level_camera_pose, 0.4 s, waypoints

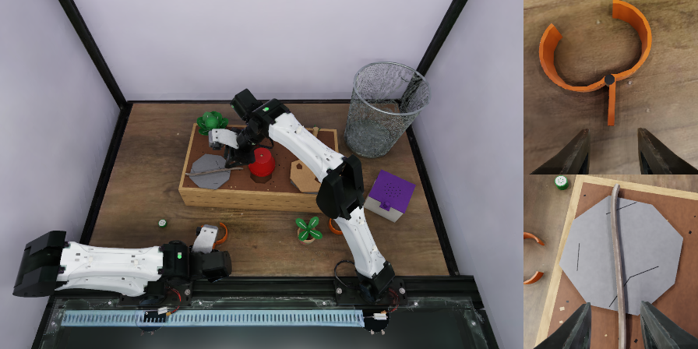R -102 759 519, -58 81 -7, -13 -1 99, 32. L -158 894 276, 11 87 49, 98 -1 -20, 31. Camera 938, 0 85 53, 100 0 0
R474690380442581493487499599032 L460724319511587549598499480031

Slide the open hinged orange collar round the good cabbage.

R474689380442581494487499599032 L461724320511585552598499480030
